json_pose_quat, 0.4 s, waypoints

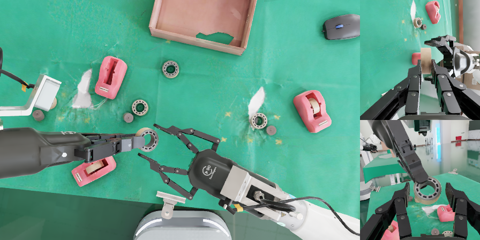R 437 61 211, 44 90 6, 90 -43 -9, 55. L 439 87 220, 8 -82 -56, -20 -56 80, 15. Camera 451 2 709, 5 1 -100, 1 -100 -1
{"right": {"position": [0.437, 0.061, 0.211], "rotation": [0.411, -0.598, -0.337, -0.600], "gripper": 0.055}, "left": {"position": [0.439, 0.087, 0.220], "rotation": [0.461, 0.881, -0.070, 0.083], "gripper": 0.015}}

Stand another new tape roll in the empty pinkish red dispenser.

{"right": {"position": [0.417, -0.014, 0.210], "rotation": [0.384, -0.623, -0.350, -0.584], "gripper": 0.061}, "left": {"position": [0.476, 0.125, 0.196], "rotation": [0.354, 0.922, -0.094, 0.125], "gripper": 0.000}}
